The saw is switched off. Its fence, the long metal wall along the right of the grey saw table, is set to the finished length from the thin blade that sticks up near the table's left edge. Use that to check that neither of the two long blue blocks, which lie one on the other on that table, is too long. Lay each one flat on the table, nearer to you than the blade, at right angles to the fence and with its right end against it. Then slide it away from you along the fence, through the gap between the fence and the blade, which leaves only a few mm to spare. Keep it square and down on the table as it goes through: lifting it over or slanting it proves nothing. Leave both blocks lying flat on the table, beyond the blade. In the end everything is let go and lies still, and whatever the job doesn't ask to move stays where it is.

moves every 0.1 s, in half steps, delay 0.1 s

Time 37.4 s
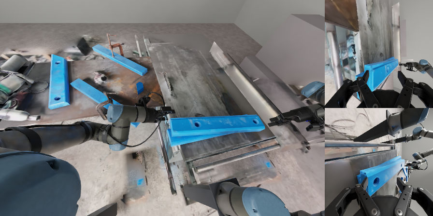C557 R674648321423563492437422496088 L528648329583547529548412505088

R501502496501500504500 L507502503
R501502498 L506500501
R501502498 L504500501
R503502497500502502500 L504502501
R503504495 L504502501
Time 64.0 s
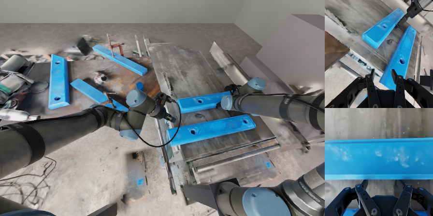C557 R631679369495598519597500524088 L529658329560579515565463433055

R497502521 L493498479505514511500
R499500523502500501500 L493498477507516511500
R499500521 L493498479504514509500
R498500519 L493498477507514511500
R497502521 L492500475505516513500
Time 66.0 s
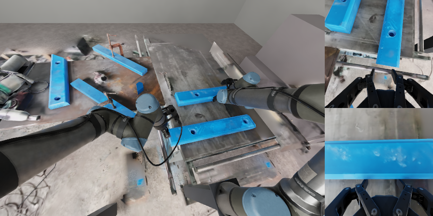C557 R629679385494597524597500523088 L522661310535593505536491407055

R498502511 L497502486504508507500
R498502511 L498502490503508505500
R496500511502500501500 L500502490503508505500
R496500509 L500500490503506503500
R498502509 L498500490503506503500
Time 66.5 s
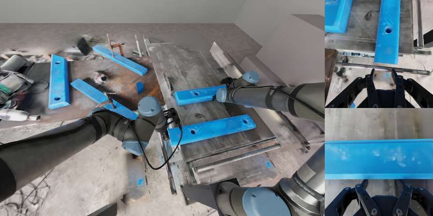C557 R628679387494597525597500523088 L521662308532595505531495405055

R499504506 L498500492503504503500
R500502508 L499500494503506503500
R499500506 L501500496
R499502506 L501500496501504504500
R499502506 L501502496501504504500
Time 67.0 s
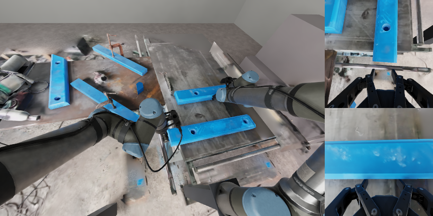C557 R628679388494597525597500523088 L521663306529595505527497404055

R497502507 L501502496501504504500
R497500507 L501502498502504501500
R497500507 L501502496502504501500
R497502507 L501504496502504501500
R499502506 L501504496501504504500
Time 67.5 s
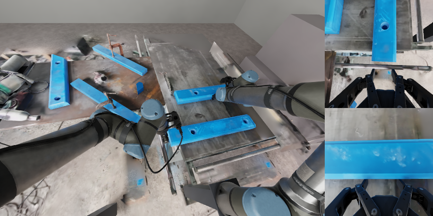C557 R628679389494597525597500523088 L520664305527596505525498403055

R499502506 L501502496501504504500
R499500506 L501504496501504504500
R499502506 L500502498
R499502504
R499502504
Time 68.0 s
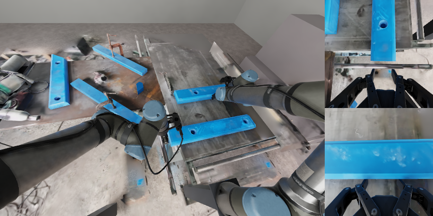C557 R628679390494597525597500523088 L520664304525597505523499403055

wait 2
R497502507502500500500 L506508499
R498502509 L510518500
R495502515 L514526499
R496502517502500501500 L512528499
R495502522 L510526500
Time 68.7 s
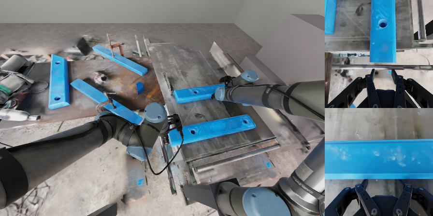C557 R627680392494596526597500524088 L522668304525597505522499403055

R495502522 L506526499
R494500528502500500500 L504530499
R493502530502500501500 L504532499
R493500530 L504530499
R494502528502502501500 L508522500
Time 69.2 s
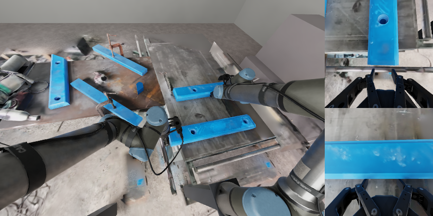C557 R626680397493596528597500524088 L523674304525597505522500403055

R496502526 L511518502
R494502528504502499500 L513512503
R493500530 L513506503
R493502532504500501500 L513502503
R492500535 L513500503
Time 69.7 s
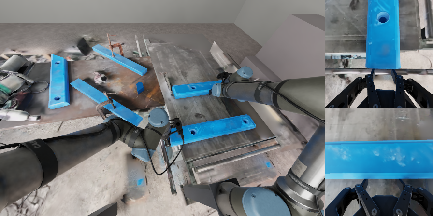C557 R625680403493595530597499523088 L525677305525597505522499403055

R491502533502500501500 L511500504
R494502526 L511500502
R495502524502500501500 L511500502
R495502524 L513498501
R493502530504500501500 L515498503
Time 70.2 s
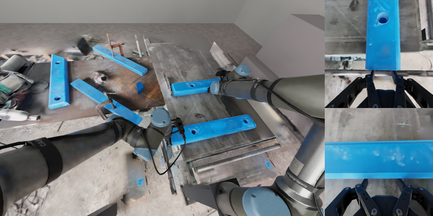C557 R623680409492595531597500523088 L527677305525597505523499403055

R495502530 L515498505
R493502530 L519500504
R493502532502500501500 L522500505
R492502535 L526500504
R494502526504500501500 L519498504
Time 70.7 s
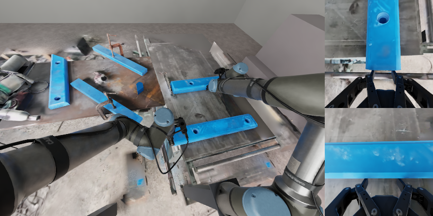C557 R622680416492594534597500524088 L530677306525597505523499403056

R494502526 L519498504
R493502524 L519498504
R493504530502500501500 L524500505
R493502530 L524500505
R492502535504500501500 L524500505
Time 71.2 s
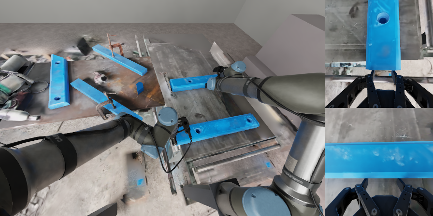C557 R621680422491593536597500524088 L534677307525597505523500403056

R494502528 L519498504
R493502524 L519498502
R495502524502502501500 L519498504
R493502530 L526500504
R493504532 L524500505
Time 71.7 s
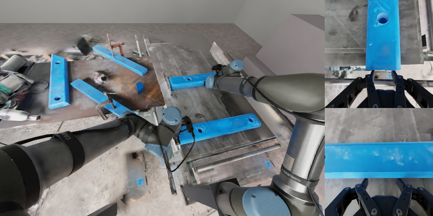C557 R619680428491592538597500523088 L538677308525597505523499403056

R492502535502500501500 L526498504
R494502526 L519498504
R494502526504500501500 L521498503
R492502529 L521500503
R492502535 L526500504
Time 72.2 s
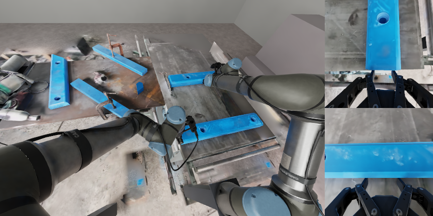C557 R618680434490591540597500523088 L543677309525597505523499403056

R492502527 L519500504
R493504524502500501500 L519498504
R495504522 L519498504
R493502530504500501500 L524500505
R493500532 L523500503
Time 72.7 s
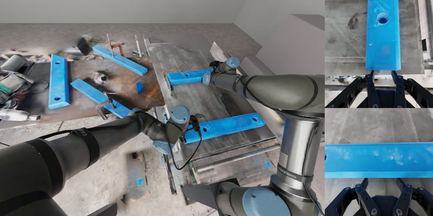C557 R616680440490591541597500524088 L547677309525597505523499403056

R492502535504500501500 L524500505
R494502526 L519498504
R493504522 L519498504
R493502524502500501500 L519498502
R493502530504502501500 L523500503
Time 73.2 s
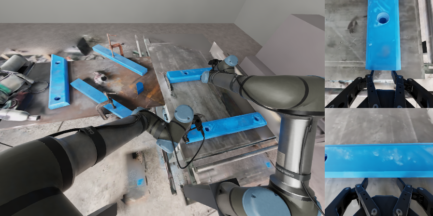C557 R615679446490589543597500524088 L551677310525597505523499403056

R493502532504502501500 L524500505
R492502535506502501500 L526500504
R494502526 L521498503
R493504522504500501500 L517500502
R495502524504500501500 L513500501
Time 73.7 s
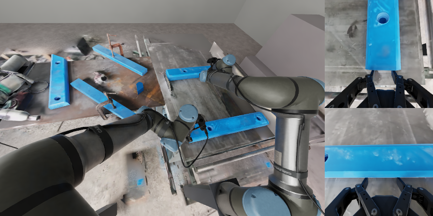C557 R614679453489588547597500523088 L555677311525597505523500403056

R493504530507500503500 L500494498
R491502533507500503500 L486486495
R491502531505500503500 L478482493
R491502533505500503500 L475478498500500500532
R493504532507500503500 L477476497500500500532
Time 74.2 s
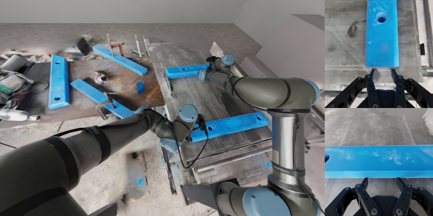C557 R612679459488585551597500523088 L554675310525597505522500402056

R494504526 L482478500500498500532
R494502526504500501500 L480478501500498500520
R492502529504500501500 L477478499500498500507
R492502529 L477478499
R494504526506500501500 L479478499
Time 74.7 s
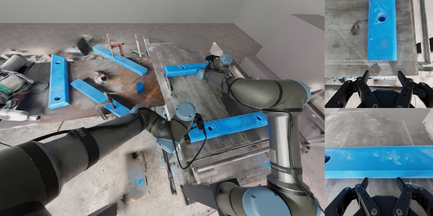C557 R611679466487583554597500524088 L549671309525597505523500403088

R492504529506500501500 L479478499
R494504526507500503500 L479478499
R492502527 L479478499
R494502528505500503500 L477478497
R496502528 L479480497
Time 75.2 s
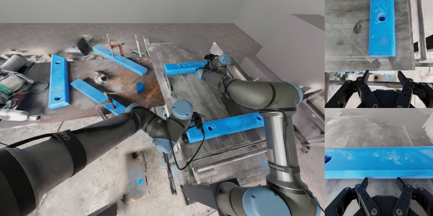C557 R609679471486581558597500524088 L545667308525597505523500403088

R494504526506502501500 L479480499
R494504528504502501500 L479476499
R494504526506502501500 L479478499
R494504526505500503500 L479478497
R492504529505500503500 L479480497
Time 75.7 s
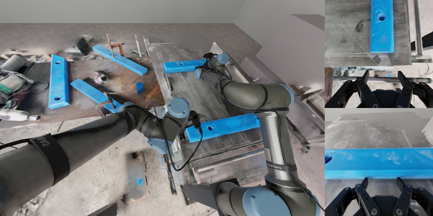C557 R608679477486578561597500523088 L541662307525597505523500403088

R493504524 L481482498
R495504522504500501500 L490490502
R495504524 L497496503
R493504530506500501500
R493504530506500501500 L499498502
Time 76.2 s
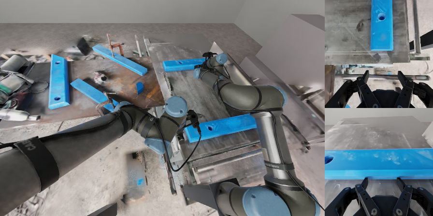C557 R607679483485575564597500523088 L538660307525597505523500403088

R492506529507500503500 L499498502
R494504526
R494504526504500501500
R494504528504500501500
R494504526
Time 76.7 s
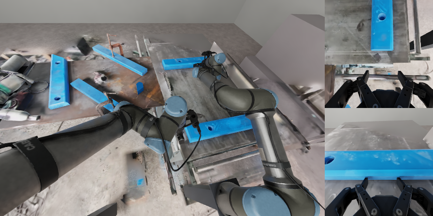C557 R605679490484572567597500524088 L538660307525597505523500403088

R494504526504500501500
R494506526504502501500
R494506526507502503500
R494506520
R494506518502500501500
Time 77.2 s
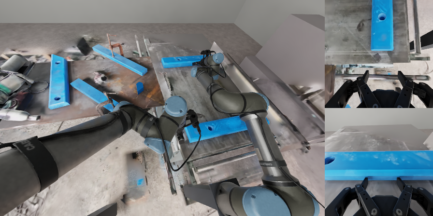C557 R604679496483569570597500523088 L538660307525597505523500403088

R496506517502500501500
R495506515
R500502498
R504494483496500499500
R505492476
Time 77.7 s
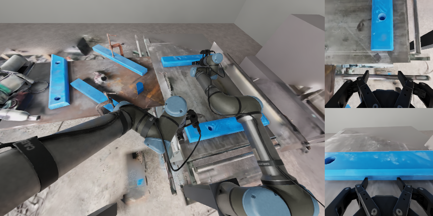C557 R603679498483568571597500523088 L538660307525597505523500403088

R506478480496500499500
R506478482
R508474480496500499500
R508476482
R508478482496500499500
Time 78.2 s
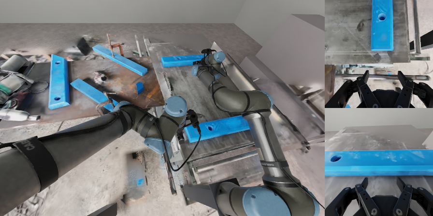C557 R604675493483570569597500523088 L538660307525597505523500403088

R507482484
R507480488
R506484490498500499500
R504482493
R504484493
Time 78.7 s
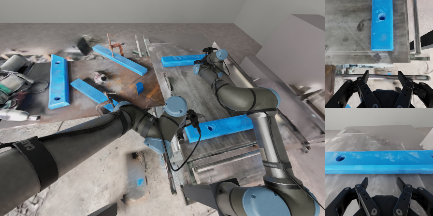C557 R605671490484572568597500524088 L538660307525597505523500403088

R503486493
R503486495
R503488495498500500500
R503488495
R505490495
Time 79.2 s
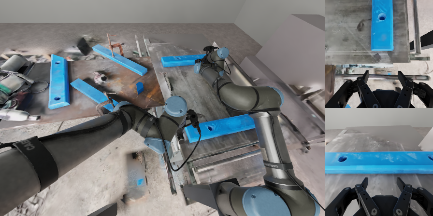C557 R605668489484572567597500524088 L538660307525597505523500403088

R505490495
R503492497
R503492497
R503492497
R503492497498502499500
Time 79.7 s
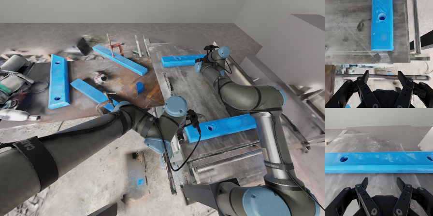C557 R605666488484573567597500524088 L538660307525597505523500403088

R503494497
R503494497
R500492498
R500494498
R500494498
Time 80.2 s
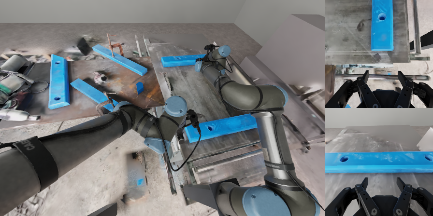C557 R606665487485574566597500523088 L538660307525597505523500403088

R501492498
R501492498
R501494498
R501496498
R502496500
